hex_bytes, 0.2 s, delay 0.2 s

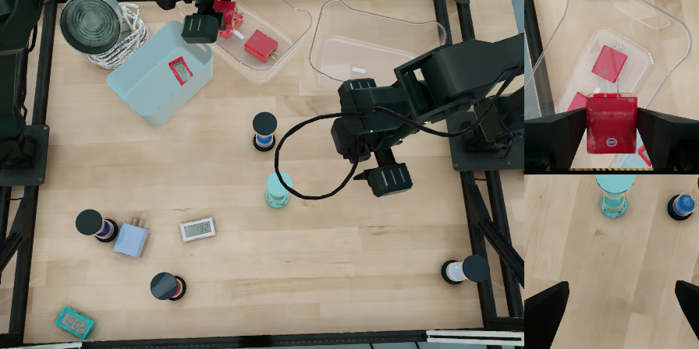R 157 736 246, -33 94 -8, -27 -1 96, 79. L -66 769 536, 32 95 4, -17 9 -98, 48. Camera 909, 1 96 27, 100 -1 0

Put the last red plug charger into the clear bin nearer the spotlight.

8008008008008008000187F17B38048258097BDF62
